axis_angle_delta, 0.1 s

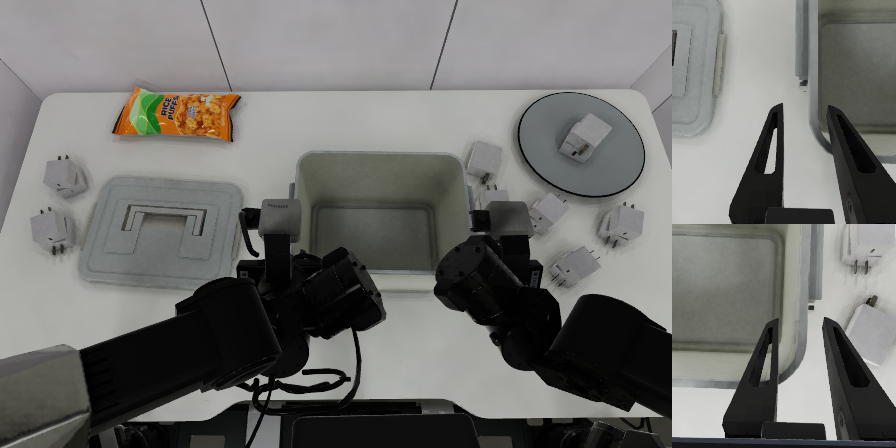R 255 -154 140, 69 -1 -72, 1 -100 2, 29. L 252 87 146, 69 3 -72, 2 -100 -2, 29. Camera 77 27 673, 38 0 -92, 0 -100 0

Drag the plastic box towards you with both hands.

right position: 0.3 0.4 0.3; rotation: 0.91 -0.29 -0.30 1.6; gripper: 3.0
left position: 0.2 -0.3 0.2; rotation: -0.95 -0.16 0.27 1.6; gripper: 3.0
